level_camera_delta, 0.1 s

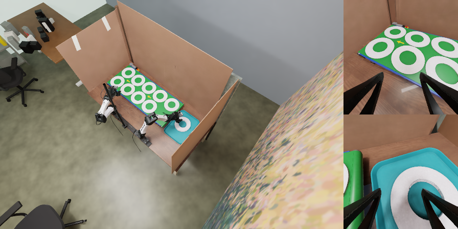R 109 1922 937, 67 65 37, 48 0 -88, 80. L -685 1789 1249, 22 54 81, 97 0 -26, 72. Camera 2001, 0 89 45, 100 0 0

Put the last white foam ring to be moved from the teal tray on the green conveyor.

R518484463503505496501 L500500500500500500501
